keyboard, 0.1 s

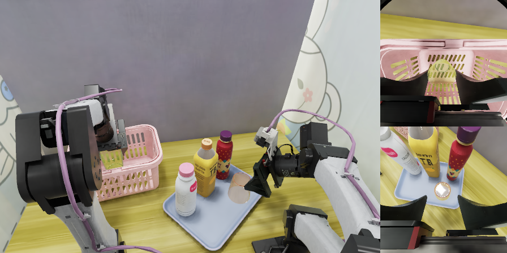R 184 520 452, -73 50 47, 53 -2 85, 87. L -261 526 554, -12 86 50, 96 -2 27, 70. Camera 635, 0 60 80, 100 0 0

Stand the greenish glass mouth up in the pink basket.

L> f1 x40
